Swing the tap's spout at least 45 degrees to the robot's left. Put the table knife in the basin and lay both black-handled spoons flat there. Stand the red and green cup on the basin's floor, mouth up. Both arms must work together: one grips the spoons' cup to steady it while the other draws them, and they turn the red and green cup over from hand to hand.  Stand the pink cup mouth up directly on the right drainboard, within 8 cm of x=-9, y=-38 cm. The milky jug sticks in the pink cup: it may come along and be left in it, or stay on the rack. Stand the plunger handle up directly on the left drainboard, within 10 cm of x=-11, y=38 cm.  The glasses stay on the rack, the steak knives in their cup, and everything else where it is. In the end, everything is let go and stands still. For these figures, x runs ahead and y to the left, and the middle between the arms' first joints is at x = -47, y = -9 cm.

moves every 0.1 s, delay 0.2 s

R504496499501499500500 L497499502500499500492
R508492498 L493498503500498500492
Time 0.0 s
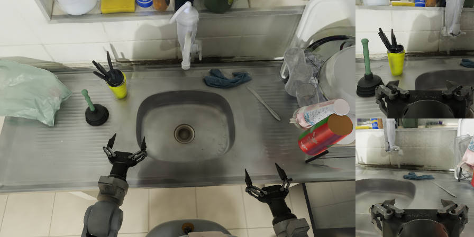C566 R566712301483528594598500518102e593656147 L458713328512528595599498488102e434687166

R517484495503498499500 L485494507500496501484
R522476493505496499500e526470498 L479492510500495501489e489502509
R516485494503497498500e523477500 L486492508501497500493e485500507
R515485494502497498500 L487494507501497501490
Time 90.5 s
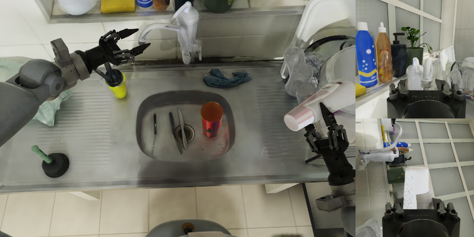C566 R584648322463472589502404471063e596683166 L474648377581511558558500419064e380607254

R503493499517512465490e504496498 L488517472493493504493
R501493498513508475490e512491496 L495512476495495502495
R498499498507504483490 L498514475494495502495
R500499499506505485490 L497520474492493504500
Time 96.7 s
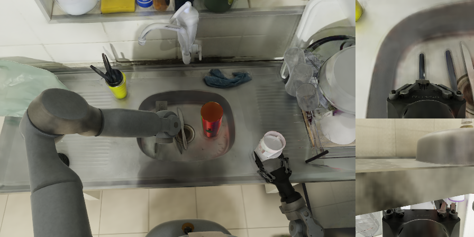C566 R575721318460486591409500460078e594688171 L476761353483592536599515508002e429624302

R507498485499500500512 L503468493504501499500
R507496482499500500507 L498466488505501498500
R506494484e495490487 L498471488505501498500
R506493485e492492488 L496473486505502498518
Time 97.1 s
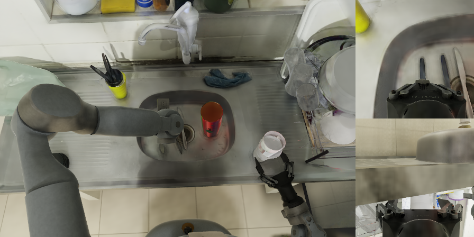C566 R577720313460486591409500460093e594685168 L477749352485590542599513508002e426618300

R508491485 L493471484506502498518
R508490483 L490467484507502498513e470485482
R503494489 L496481486503502499500e480493488
R502496493e492497494 L494482486503501498521
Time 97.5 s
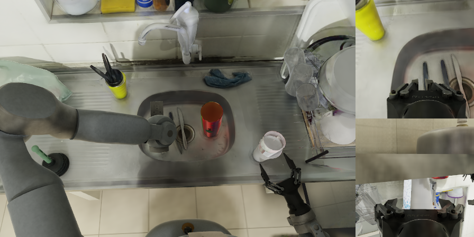C566 R580717307460486591409500460094e592681163 L474737348488585551599510507019e417611296

R502495494e489499495 L490474487506501497521
R504495493 L484470483507501497515
R502497495 L491484485504501499500
R500499498 L490484486504501499521
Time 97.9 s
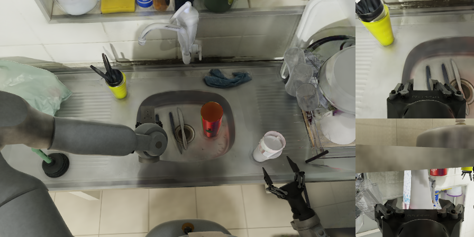C566 R581715304460486590409500459094e591679161 L470727344491582557600506507039e408606289

L485478486506502498521
Re492503500 L482475483506501498515
Re492503500 L489484485503501498500
L492486488503501498500
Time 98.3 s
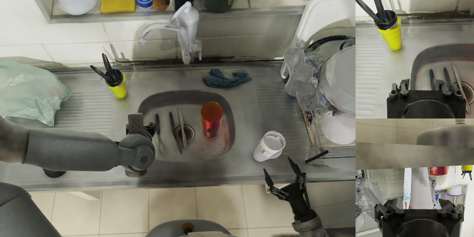C566 R581715303460486590409500459094e590679160 L464719339494577564600504506060e400602281

L491486490503501499500
L491488490503501499500
L493490492
L494493493502500499500
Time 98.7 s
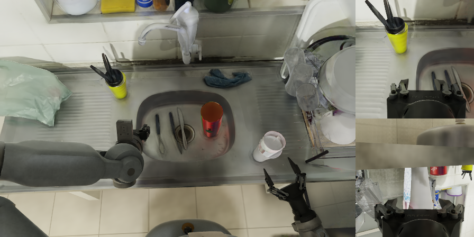C566 R581715303460486591409500460094e589679160 L461713336496574568600502504060e393600273

L497494495e491503488
L496496494
L497495495501501499500
L497494497
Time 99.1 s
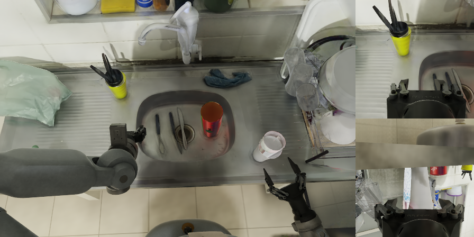C566 R581715303460486591409500459094e589679160 L459710334496573569600501504060e389600267

L496496495501500499500
L498496497
L499499497
hold
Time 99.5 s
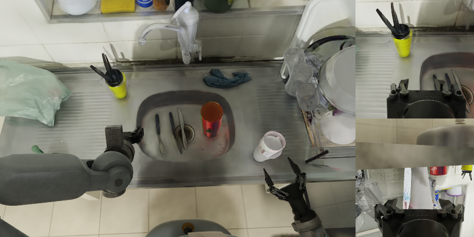C566 R581715303460486591409500459094e588679160 L458708333498571570600500504060e386601264

hold
hold
hold
hold
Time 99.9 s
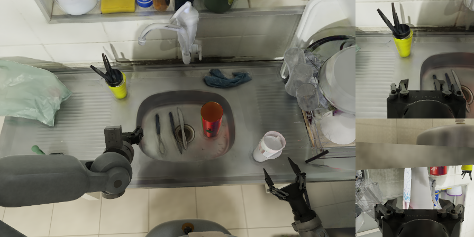C566 R581715303460486591409500459094e588679160 L458708333498571570600499504060e386601263

hold
hold
hold
hold
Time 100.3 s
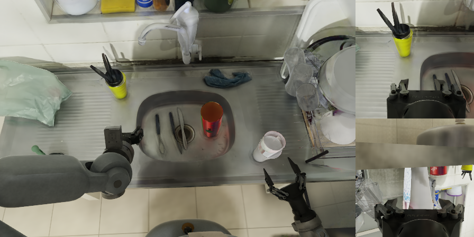C566 R581715303460486591409500459094e588679160 L458708333498571570600499504060e386601263

hold
hold
hold
hold
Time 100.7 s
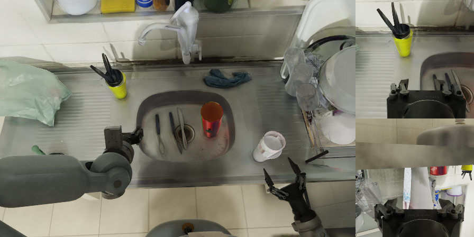C566 R581715303460486591409500459094e588679160 L458708333498571570600499504060e386601263

done
